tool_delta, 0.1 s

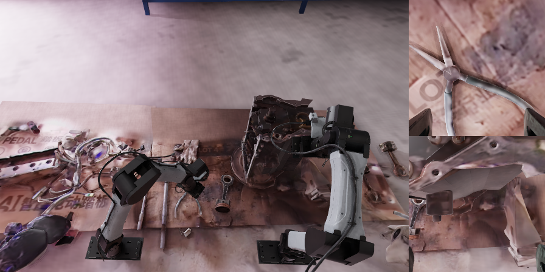R 338 667 402, 1 89 45, 100 0 -2, 98. L -83 1046 409, 8 99 11, 82 0 -57, 73. Camera 1134, -2 82 57, 100 2 0

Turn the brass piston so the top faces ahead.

R500500500 L515563463502483473525
